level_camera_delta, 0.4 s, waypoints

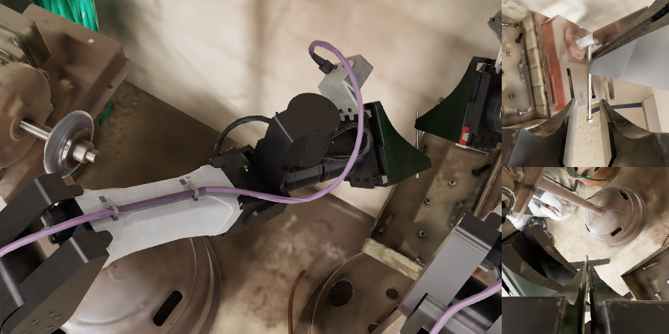R 221 684 410, -64 53 56, 75 59 30, 2. L 207 716 371, 89 22 39, 39 -81 -44, 24. Camera 1907, 0 89 45, 100 0 0

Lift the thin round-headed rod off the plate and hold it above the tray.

R500500500500500500498 L500502499499500500476
